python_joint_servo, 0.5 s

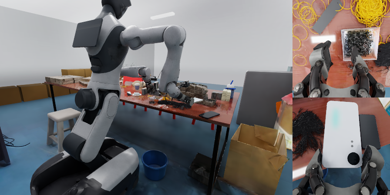R joints -120 4 50 -105 26 21 -54, 257 -557 93, 77 -36 -52, -37 -92 9, 88. L joints 54 -107 -35 -63 76 51 -60, 430 -116 83, 50 -4 -86, -8 -100 0, 41. Camera -735 -868 381, 79 56 -25, 58 -81 1
right.servo_j([-2.096, 0.068, 0.877, -1.831, 0.448, 0.364, -0.944])
right.gripper.move(0.088)
left.servo_j([0.939, -1.865, -0.605, -1.092, 1.324, 0.889, -1.039])
left.gripper.move(0.041)

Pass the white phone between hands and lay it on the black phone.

right.servo_j([-2.082, 0.029, 0.891, -1.656, 0.394, 0.237, -0.837])
right.gripper.move(0.047)
left.gripper.move(0.040)
